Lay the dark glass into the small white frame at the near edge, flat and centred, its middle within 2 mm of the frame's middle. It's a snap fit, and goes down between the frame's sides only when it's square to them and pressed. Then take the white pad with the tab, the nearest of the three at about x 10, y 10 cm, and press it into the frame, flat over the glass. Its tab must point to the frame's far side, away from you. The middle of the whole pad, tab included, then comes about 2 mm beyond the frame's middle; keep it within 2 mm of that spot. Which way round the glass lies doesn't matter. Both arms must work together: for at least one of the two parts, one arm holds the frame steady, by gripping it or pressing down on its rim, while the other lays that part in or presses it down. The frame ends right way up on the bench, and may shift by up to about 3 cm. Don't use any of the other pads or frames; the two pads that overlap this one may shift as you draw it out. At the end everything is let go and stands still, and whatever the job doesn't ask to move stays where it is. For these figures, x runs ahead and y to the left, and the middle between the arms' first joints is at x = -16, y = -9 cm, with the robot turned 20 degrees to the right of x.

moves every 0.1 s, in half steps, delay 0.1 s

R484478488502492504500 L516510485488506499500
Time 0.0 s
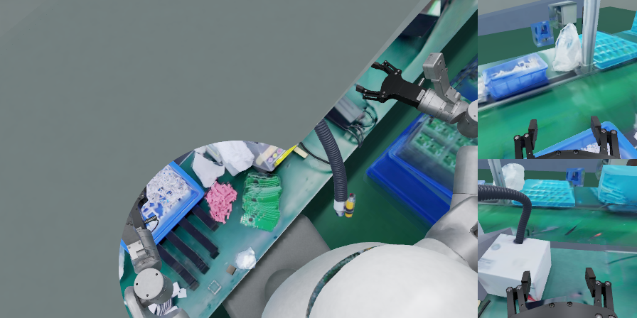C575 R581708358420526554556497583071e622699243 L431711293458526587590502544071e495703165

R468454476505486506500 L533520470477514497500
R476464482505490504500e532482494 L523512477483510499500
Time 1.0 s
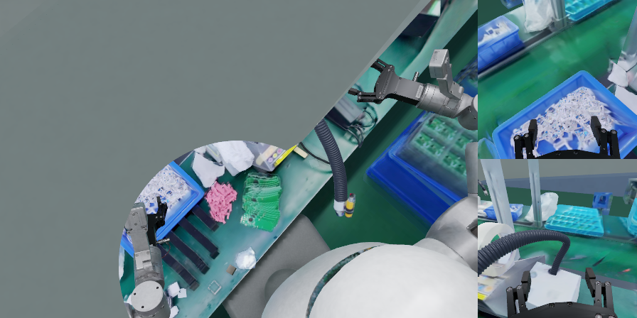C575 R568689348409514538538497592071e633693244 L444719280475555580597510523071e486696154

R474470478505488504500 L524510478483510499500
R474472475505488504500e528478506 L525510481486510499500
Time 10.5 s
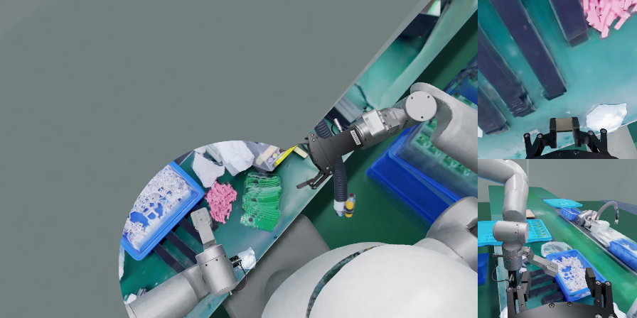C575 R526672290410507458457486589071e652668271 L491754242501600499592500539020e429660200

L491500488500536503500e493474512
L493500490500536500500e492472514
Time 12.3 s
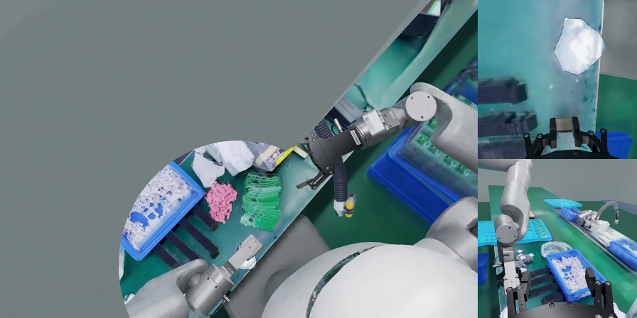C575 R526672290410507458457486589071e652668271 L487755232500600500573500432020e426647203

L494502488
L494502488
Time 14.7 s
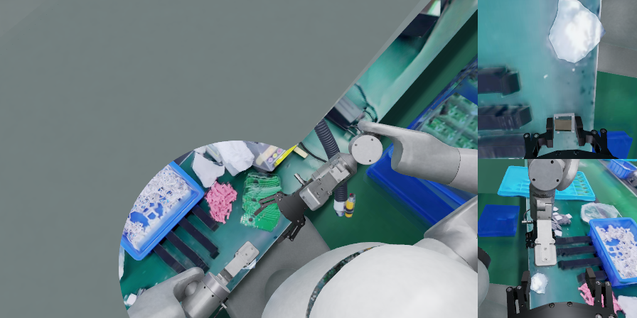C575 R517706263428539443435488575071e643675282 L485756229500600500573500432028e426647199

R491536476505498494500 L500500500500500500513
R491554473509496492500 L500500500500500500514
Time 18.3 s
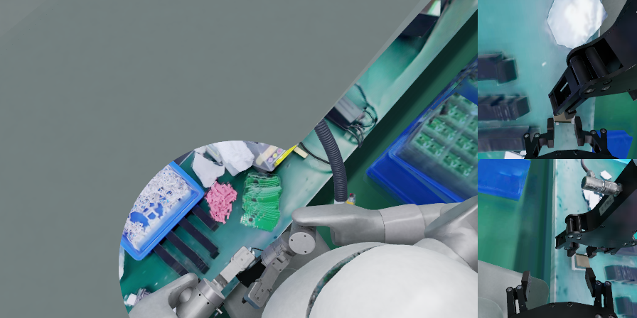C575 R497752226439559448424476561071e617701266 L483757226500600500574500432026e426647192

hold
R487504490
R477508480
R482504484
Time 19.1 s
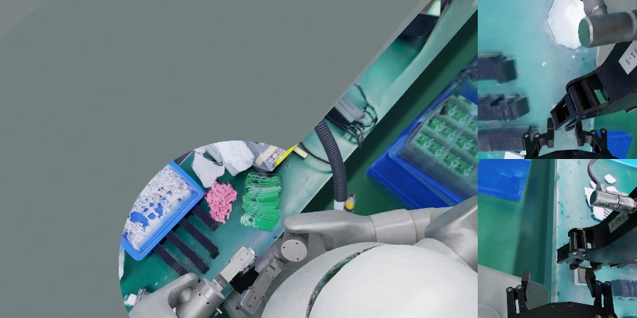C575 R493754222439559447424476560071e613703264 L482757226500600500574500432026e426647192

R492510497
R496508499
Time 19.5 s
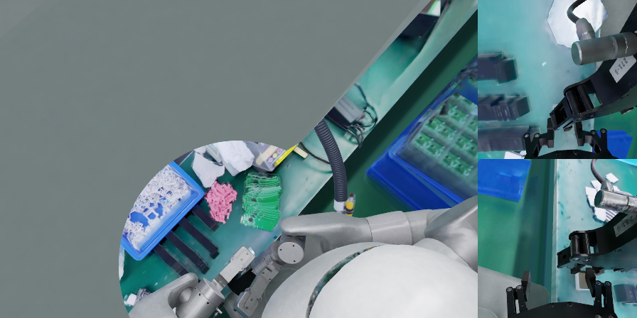C575 R492756221439559447424476561071e611704264 L482757226500600500574500432026e426647192

R499510502
R499512502
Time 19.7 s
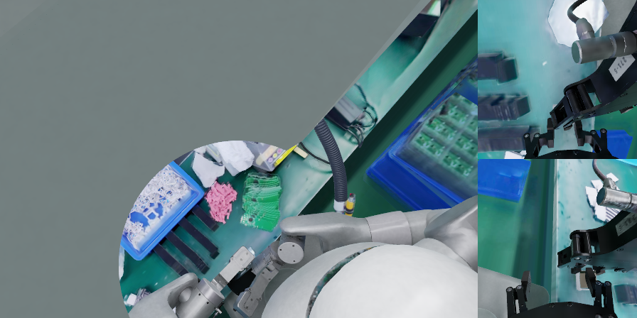C575 R491757221439559447424476561071e611704263 L482757226500600500574500432026e426647192

R499508502
hold
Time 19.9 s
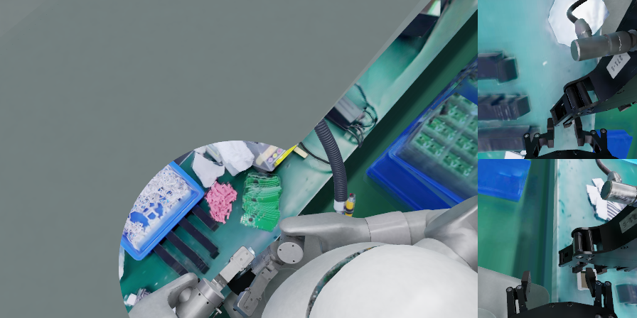C575 R491757221439559447424476560071e611704263 L482757226500600500574500432026e426647192

hold
hold
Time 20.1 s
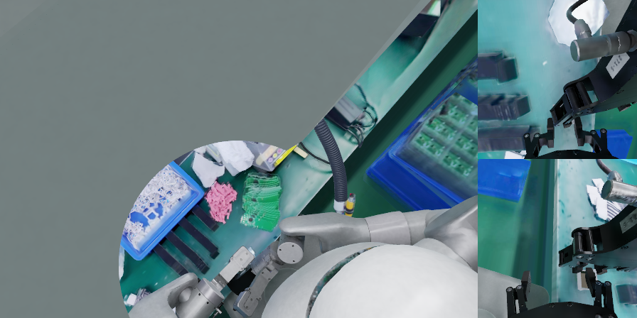C575 R491757221439559447424476560071e611704263 L482757226499600500574500432026e426647192

hold
R503490502 L500500500500500500514
R505478504 L500500500500500500507
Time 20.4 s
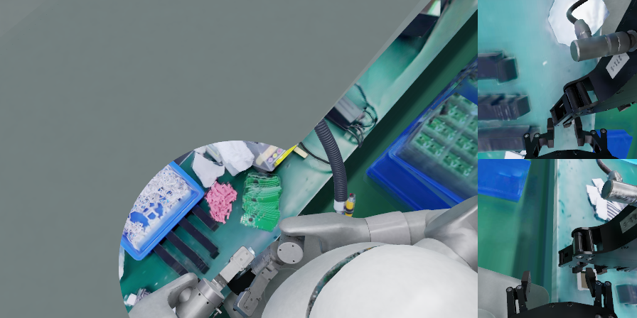C575 R491757221439559447424476561071e611704263 L482757226500600500574500432028e426647192

R519468517498502499500 L496488495500496500500
R535464534497504498500 L490476490500494500500
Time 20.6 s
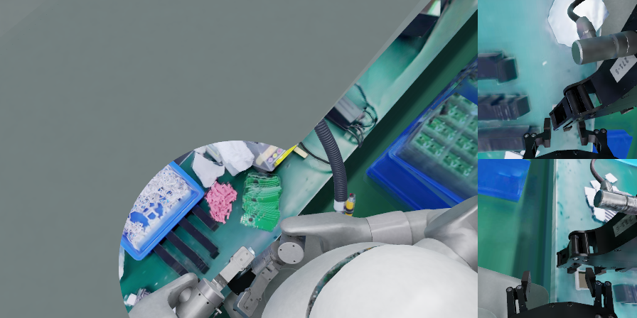C575 R492755222439559447424476561071e612704264 L482756225500600499574500433034e426647191

R543466543497504498500 L480480490499480502500
R544468541497504498500 L476492489498466503500
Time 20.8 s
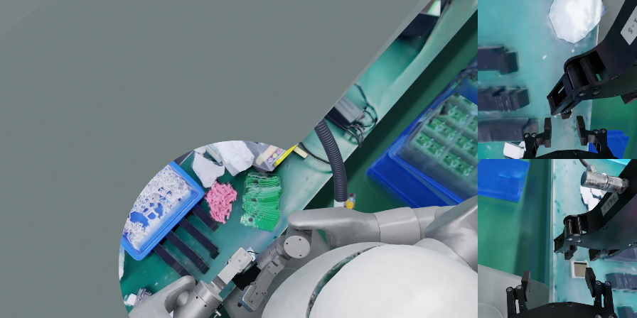C575 R495751225438559447425477562071e616702266 L481754224500600499577499436033e426646188

R546470542498504496500 L474498491498462503500
R544470541498504496500 L476498489496462502500
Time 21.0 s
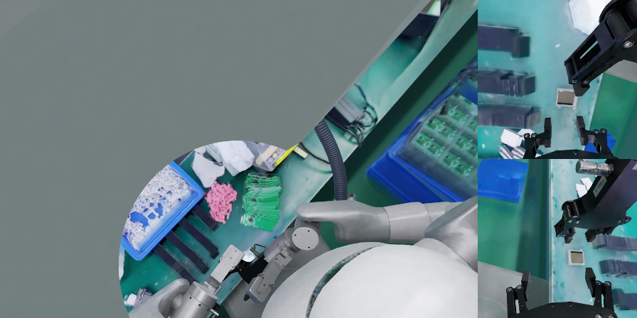C575 R500748229438559448426479564071e620699267 L479753223499600498585499447033e426645184

R528482526 L484498495499478502500
R511494508 L482500497499478502495
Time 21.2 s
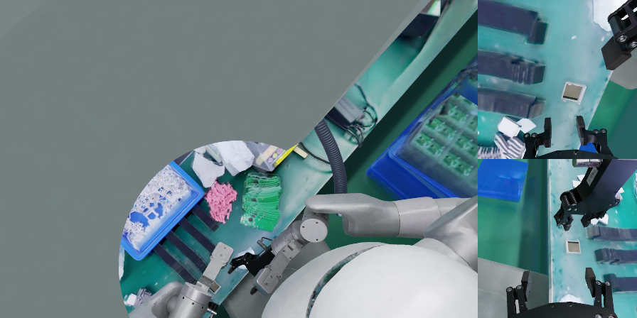C575 R503745233438559448427480565071e624697269 L477753222499600497590499457033e426645181

R504496498 L478500493498466503495
R503496500 L469500494496462505500
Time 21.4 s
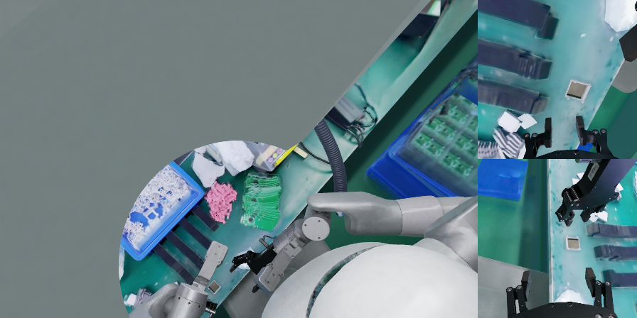C575 R504745234438559448427480565071e625697269 L476753222500600496594499466031e427645179

L469500494496464502500
L467502500497466500500
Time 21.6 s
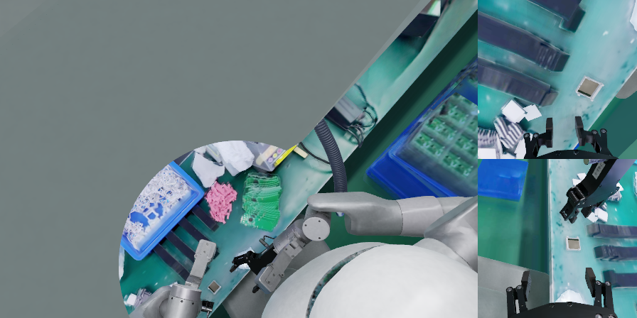C575 R504745234438559448427480565071e625697269 L473753221500600494598499479029e427645176

L468502503498470503500
L471502505498476503500
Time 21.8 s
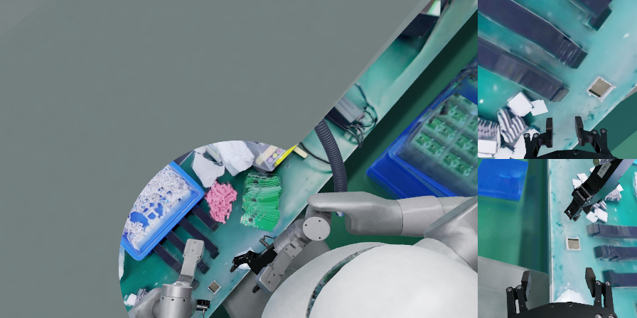C575 R504745234438559448427480565071e625697269 L471753220501600493600499492029e427644174

L483500502499488502500
L485500504500490503500
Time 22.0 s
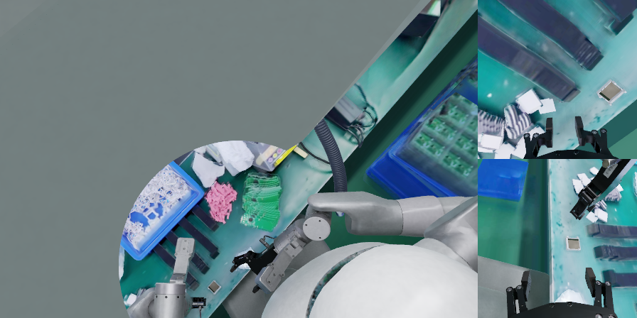C575 R504745234438559448427480565071e625696269 L469753221501600492600499499029e428644174

L485502504500486500500
L480502503499484502500
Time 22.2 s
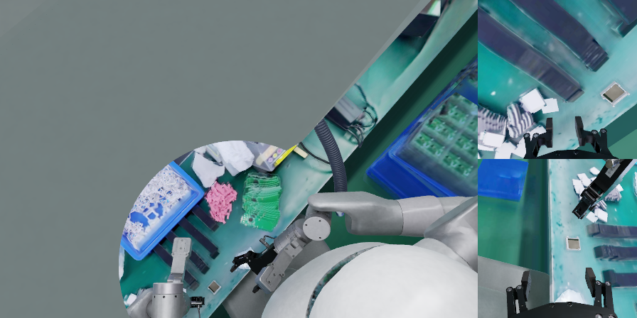C575 R504744234438559448427480565071e625696269 L468753221501600492600499503029e428643173

L480500503499484502500
L482500504499486502500
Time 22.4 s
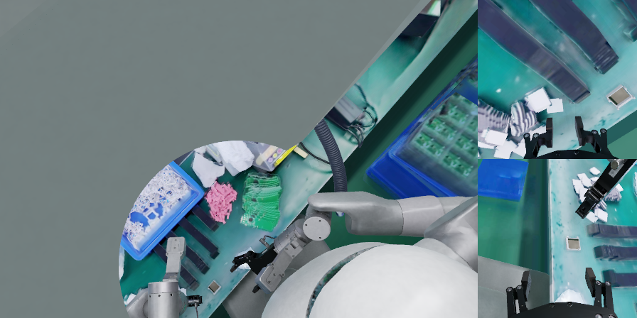C575 R504744234438559448427480565071e625696269 L466753221502600491600499508029e428643173

L486502502499490502500
L492502501
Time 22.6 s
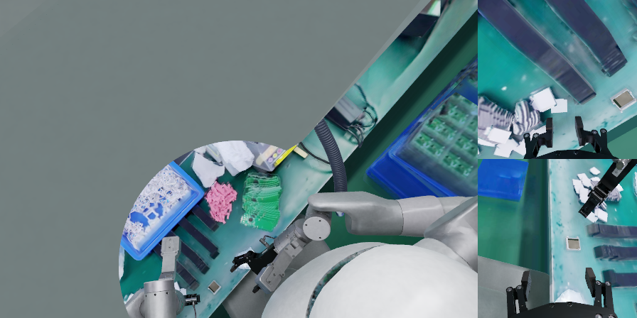C575 R504744234438559448427480565071e625696269 L465753221502600491599499513029e428643172

L496500502
hold
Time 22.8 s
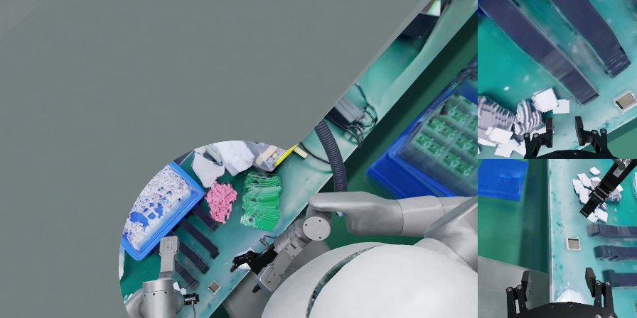C575 R504744234438559448427480565071e625696269 L465753221502600491599500514029e428643172

L496500502
hold
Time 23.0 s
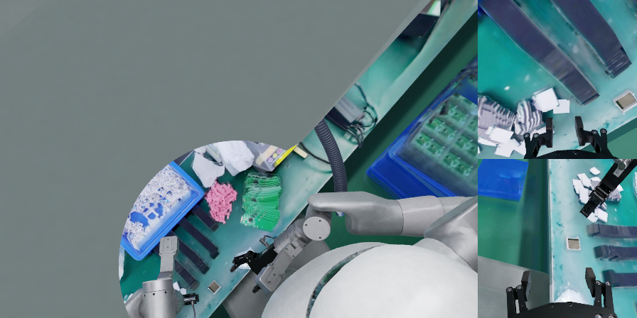C575 R504744234438559448427480565071e625696269 L465753221502600491599500514029e428643172

hold
hold
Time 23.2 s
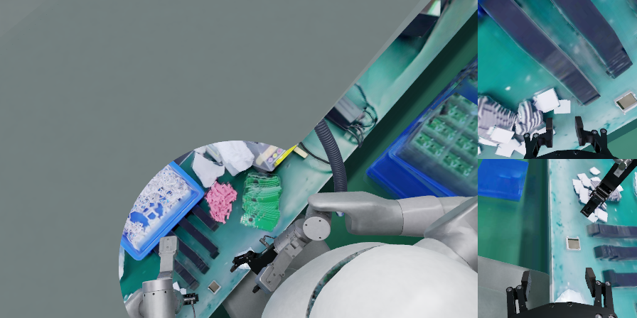C575 R504744234438559448427480565071e625696269 L464753221501600491599500514029e428643172

hold
L498506499
L497514498500502500500
L501516496
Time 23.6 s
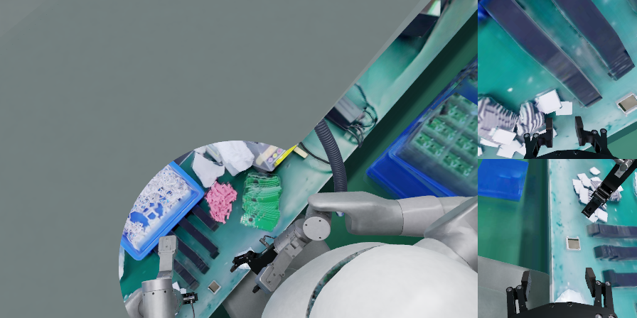C575 R504744234438559448427480565071e625696269 L464754222501600491599500514029e428643173

L504514495
L503512492
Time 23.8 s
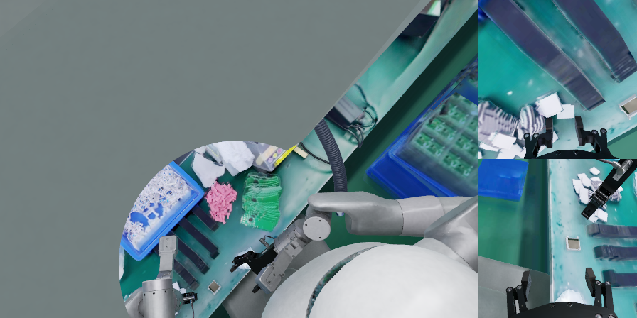C575 R504744234438559448427480565071e625696269 L463755222501600491599501514029e428644173

L503510490
L504508491
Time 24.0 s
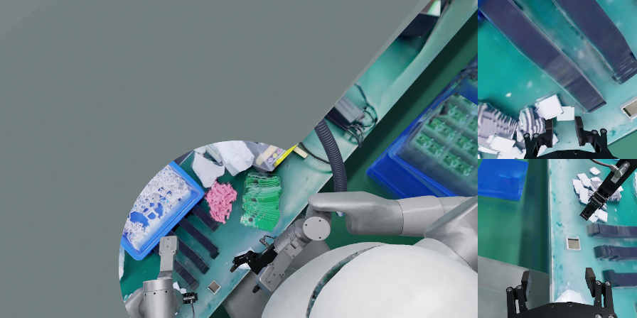C575 R504744234438559448427480565071e625696269 L463756222501600491599500513029e428644173

L504508495
L501506498
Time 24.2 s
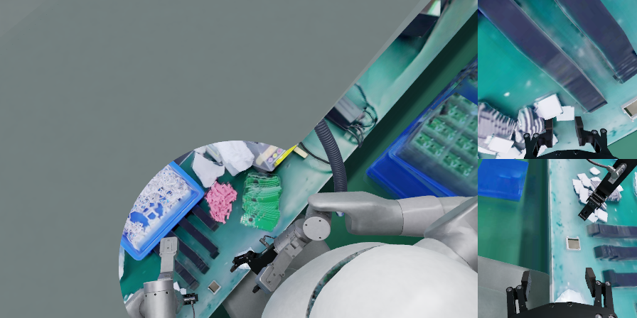C575 R504744234438559448427480565071e625696269 L464757221501600491599500513029e428644174

L502502501
L502502504
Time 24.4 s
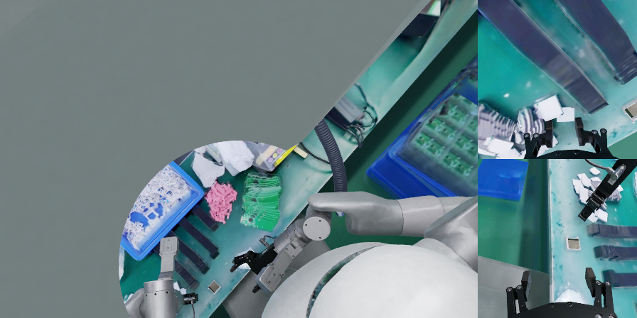C575 R504744234438559448427480565071e625696269 L464757221501600491599500513029e428644174

L501502506
L501504506
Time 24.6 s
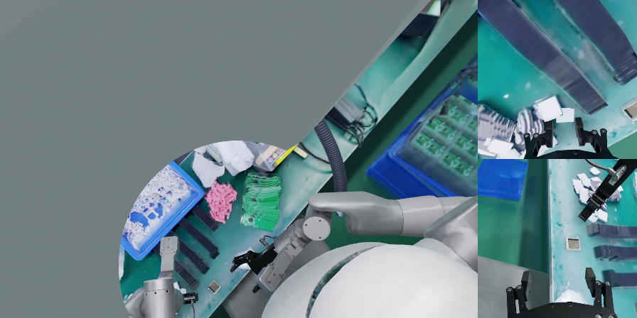C575 R504744234438559448427480565071e625696269 L464757222501600491599500513029e427644174

L500506503
L500506500500500500488
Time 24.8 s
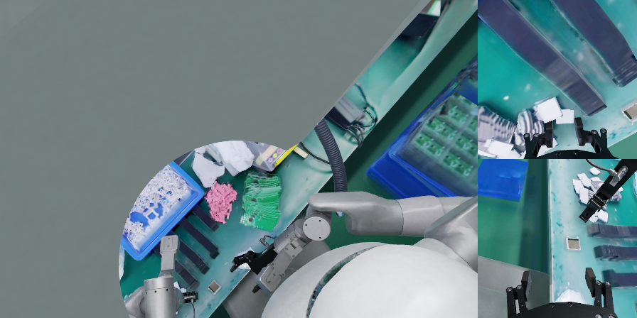C575 R504744234438559448427480565071e625696269 L464757222501600491599500513028e427644175

L500500500500500500488
L500500500500500500492
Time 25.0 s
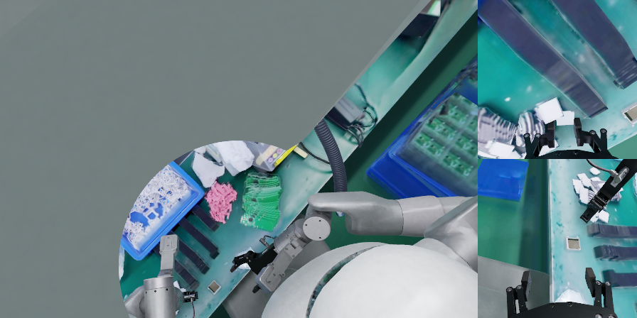C575 R504744234438559448427480565071e625696269 L463758222501600491599501513022e427644175

hold
hold
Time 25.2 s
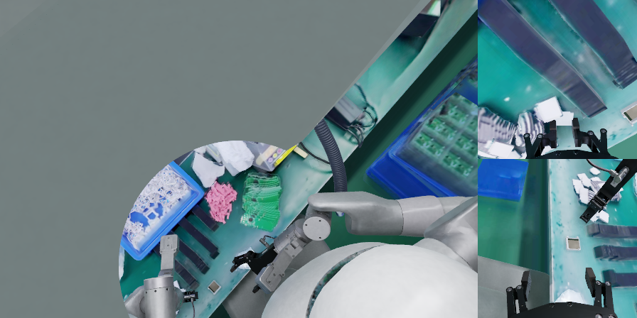C575 R504744234438559448427480565071e625696269 L463757223501600491599501513020e427644175

hold
L501500498500500500507
L502496497
L504490495
L512488487
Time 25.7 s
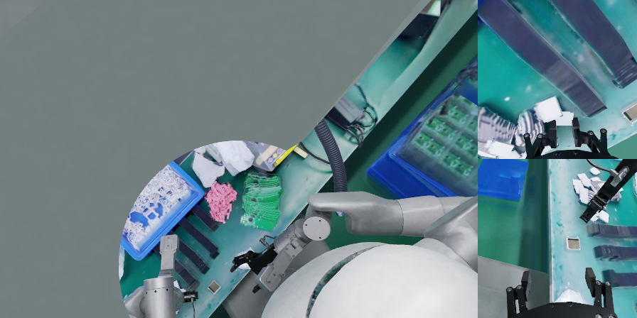C575 R504744234438559448427480565071e625696269 L464757222501600491599501513020e427644175

L521490483
L533488480498486499500
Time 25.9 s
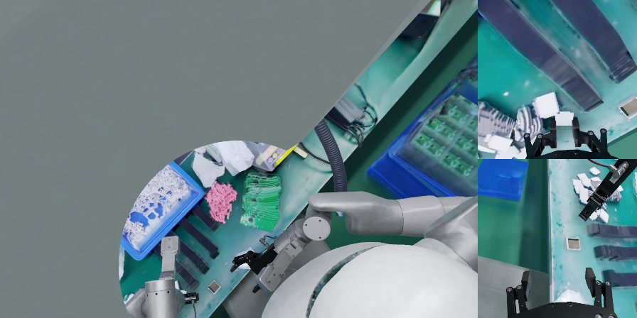C575 R504744234438559448427480565071e625696269 L465756221500600491599501513020e428644174

L540486480498472499500
L538492493500466500500
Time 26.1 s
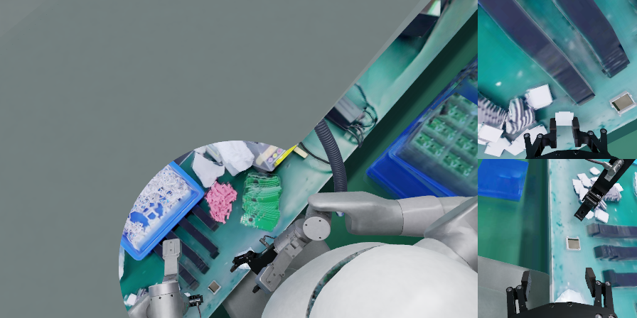C575 R504744234438559448427480565071e625696269 L468754220501600491598501521020e428644173

L534496505500464500500
L532498514501466498500
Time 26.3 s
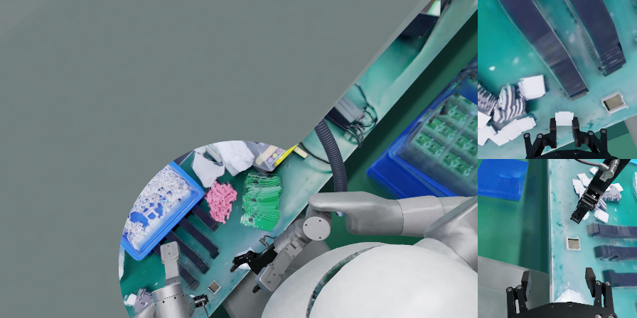C575 R504744234438559448427480565071e625696269 L471754219502600491594501535020e428645173

L534498515501468498500
L534498515498466499500
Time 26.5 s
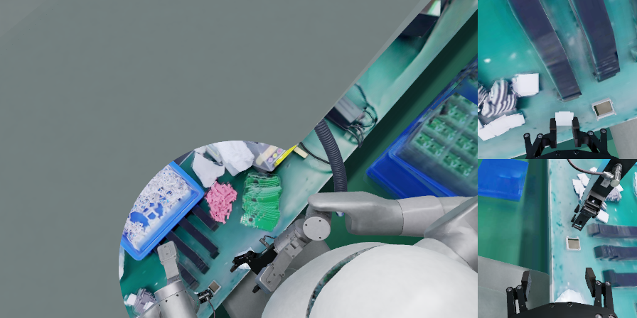C575 R504744234438559448427480565071e625696269 L475754221503600492588501547020e428646175

L535498517498466499500
L531500516500468500500
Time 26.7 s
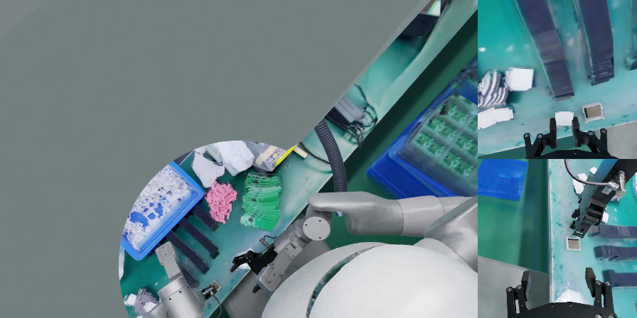C575 R504744234438559448427480565071e625696269 L478754223504600492581501558020e427648178

L529500512500472500500e504526511
L521500509498482499500e504522505
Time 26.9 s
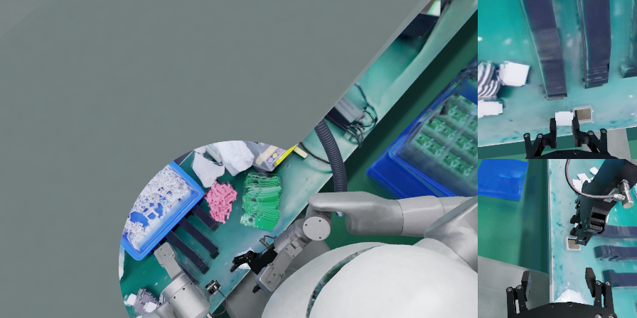C575 R504744234438559448427480565071e625696269 L480754225505600493574501568020e427650180

L520504507500490497500
L514506508500492500500
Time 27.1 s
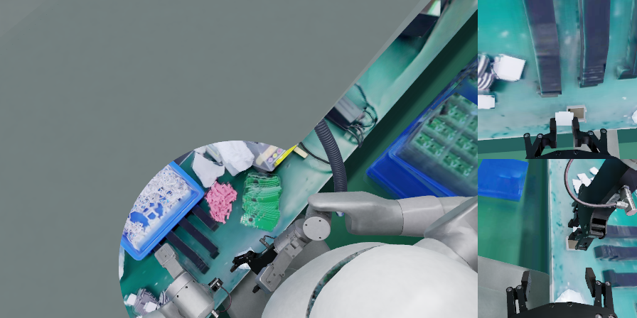C575 R504744234438559448427480565071e625696269 L482754226506600493570501572020e428652180

L514504505500492500500
L512504507500492500500
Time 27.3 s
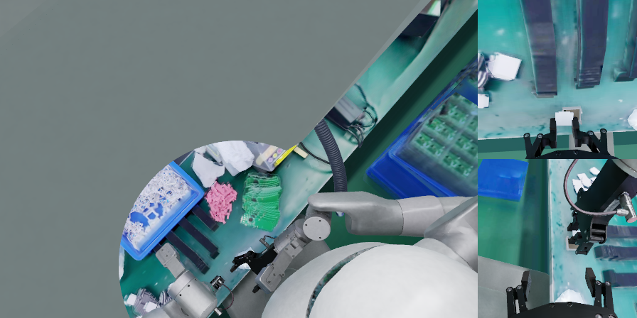C575 R504744234438559448427480565071e625696269 L484754227506600494567501574020e428653182

L512506507498492499500
L512506507498492499500
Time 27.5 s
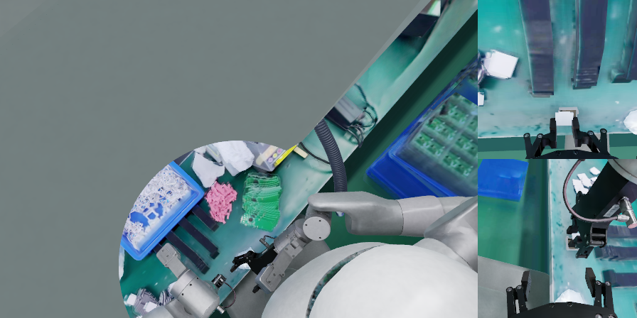C575 R504744234438559448427480565071e625696269 L485755228506600494565501576020e428654183

L508502503
hold
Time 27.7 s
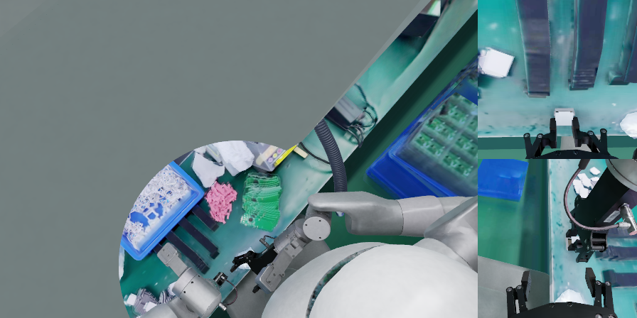C575 R504744234438559448427480565071e625696269 L486755228506600494563501578020e428655184

hold
hold
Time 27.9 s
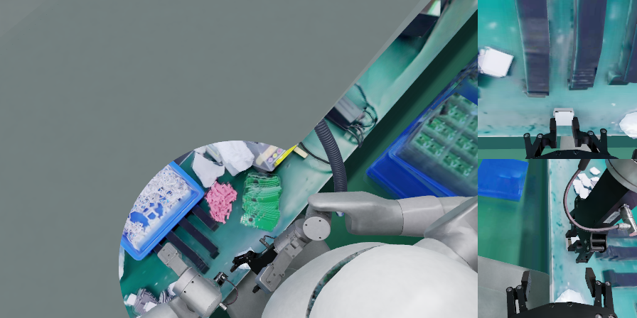C575 R504744234438559448427480565071e625696269 L486755228506600494563501578020e428656184

L502498497
L502498497
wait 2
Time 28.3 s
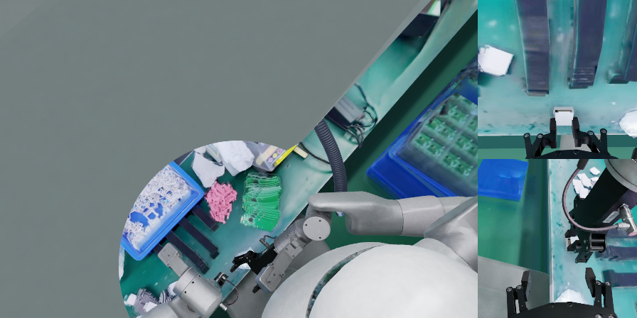C575 R504744234438559448427480565071e625696269 L486755228507600494563501578020e428656184

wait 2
L501504498
L500506497
L501508498
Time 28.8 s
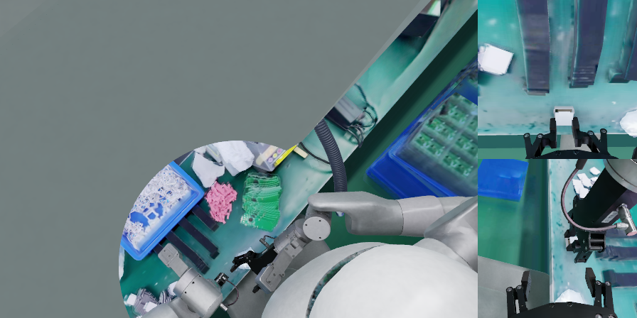C575 R504744234438559448427480565071e625696269 L486755228507600494563501578020e428656184

L500508500
L500506500
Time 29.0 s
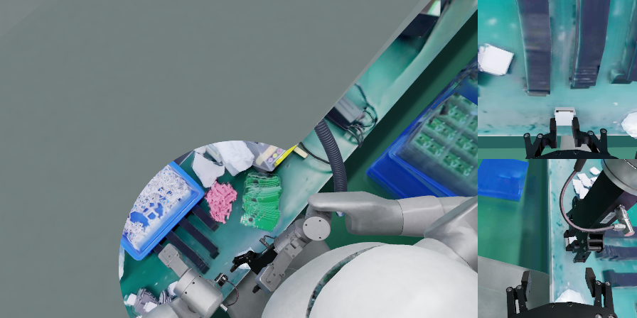C575 R504744234438559448427480565071e625696269 L486756228507600494563501578020e428656184

hold
L500500500500500500514
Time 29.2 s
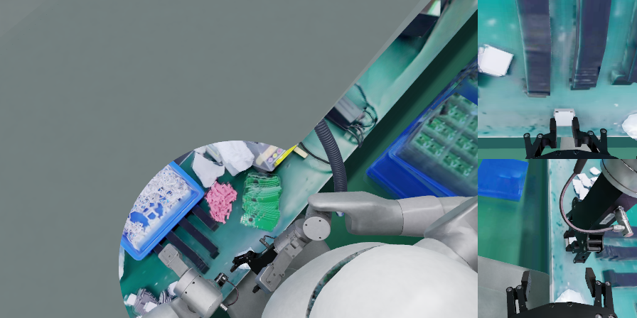C575 R504744234438559448427480565071e625696269 L486756228506600494562501578020e428656185

L502500501500500500505
L502500501500500500507
